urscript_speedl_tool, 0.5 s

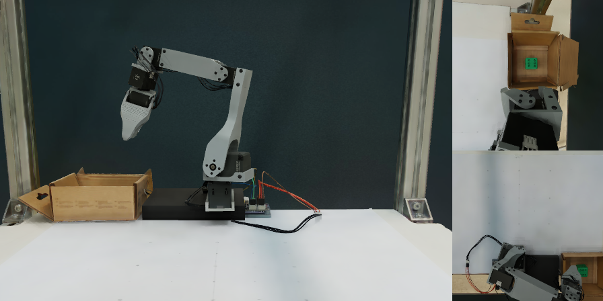R -124 53 544, -32 94 8, -2 -9 100, 38. Camera 167, 0 14 99, 100 0 0

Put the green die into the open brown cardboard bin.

halt
